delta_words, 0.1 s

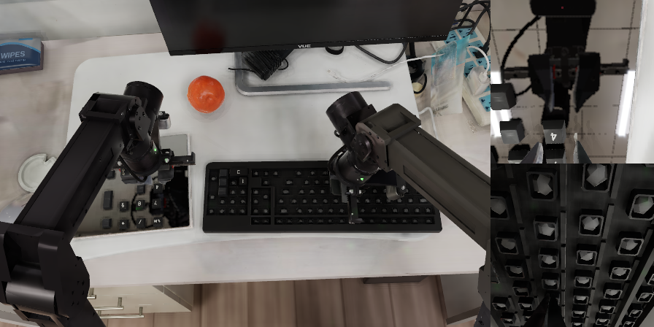R 97 843 312, -24 97 0, -2 0 -100, 0. L -234 825 331, -1 100 -2, 100 1 4, 24. Camera 867, -7 91 40, 100 8 0

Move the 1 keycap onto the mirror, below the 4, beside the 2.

R left 4 down 8 near 2 tipnear 1 ccw 1 L right 35 up 13 tipnear 1 cw 1 close 1
